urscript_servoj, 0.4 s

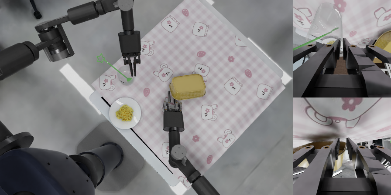R joints -22 72 -18 -94 -6 37 -87, 548 -30 33, 63 61 -48, -67 74 7, 18. L joints -141 -82 131 -60 -81 102 -88, 484 166 97, -45 -55 -71, 77 -64 0, 6. Camera 332 -73 1153, 11 11 -99, 71 -70 0
servoj([-0.3920, 1.2560, -0.3068, -1.6443, -0.0989, 0.6476, -1.5203]) # right
rq_move(193) # right
servoj([-2.4536, -1.4298, 2.2898, -1.0412, -1.4137, 1.7847, -1.5435]) # left
rq_move(234) # left

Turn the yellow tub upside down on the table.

servoj([-0.2820, 1.2834, -0.3858, -1.6662, 0.0837, 0.6709, -1.5746]) # right
rq_move(185) # right
rq_move(255) # left
